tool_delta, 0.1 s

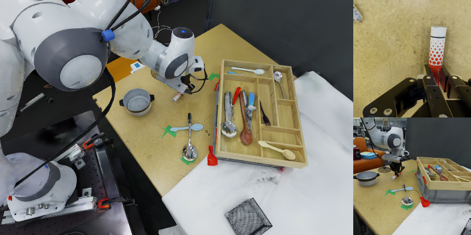R 24 775 557, 0 100 1, -80 0 60, 16. Camera 791, 0 88 47, 100 0 0

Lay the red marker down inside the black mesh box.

R529480417500500498484
